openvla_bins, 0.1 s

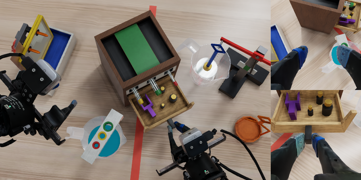R 86 83 759, -42 -66 62, 88 -45 13, 10. L -134 8 627, 52 -25 82, 67 71 -21, 46. Camera 818, 0 -29 -96

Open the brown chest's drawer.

128 128 128 128 128 128 70 128 128 128 128 128 128 126
